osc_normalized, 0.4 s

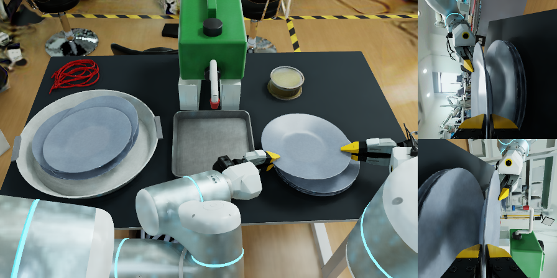R 631 -356 80, 23 93 -27, 13 25 96, 3. L 605 -161 83, 46 -84 -28, -19 21 -96, 3. Camera 57 38 845, 63 -2 -78, -2 -100 1

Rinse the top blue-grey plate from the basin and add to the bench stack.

[-0.013, -0.071, -0.014, 0.004, 0.008, -0.003, 1.00, -0.013, -0.076, -0.016, 0.003, 0.011, 0.006, 1.00]
